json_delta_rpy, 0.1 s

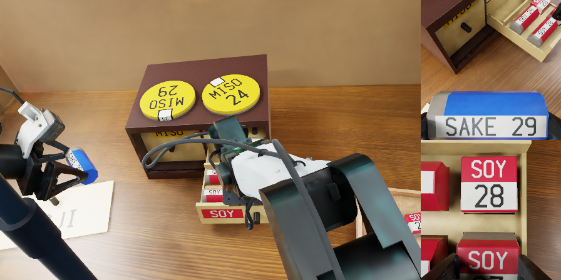R 318 -106 82, 46 4 -89, 9 -100 0, 37. L 244 201 245, 54 -51 -67, -68 -73 1, 76. Camera -116 -201 700, 66 24 -71, 18 -97 -16

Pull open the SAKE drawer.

{"right": {"position": {"x": 1.0, "y": 1.0, "z": 0.1}, "rotation": {"roll": 0.0, "pitch": 1.3, "yaw": 0.3}, "grip": 0.00}, "left": {"grip": 0.37}}
